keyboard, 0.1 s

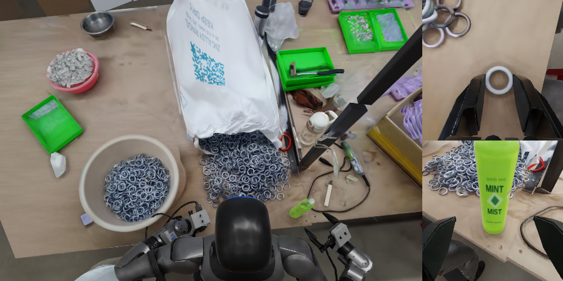R 339 967 101, -55 39 74, 80 1 60, 81. L -50 1070 113, 55 81 20, 36 -1 -93, 28. Camera 1084, -2 92 39, 100 2 0

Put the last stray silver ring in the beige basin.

L> a3 r17 w10 e1 x17
